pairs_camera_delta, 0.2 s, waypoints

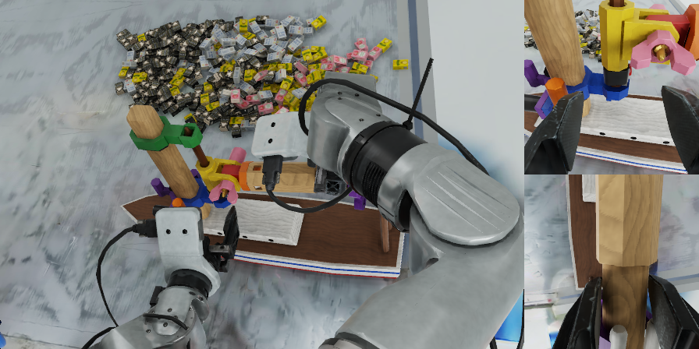R 85 3 643, 5 38 92, 17 -91 37, 30. L -67 53 698, 15 -66 73, 97 -3 -23, 53. Camera 717, -21 -55 -81

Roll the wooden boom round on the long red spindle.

R: position x=+1 y=-3 z=-2 rotation rx=+0.5 ry=+0.3 rz=+0.3 grip=+21 | L: position x=+0 y=+0 z=+0 rotation rx=+0.0 ry=+0.0 rz=-0.1 grip=+1
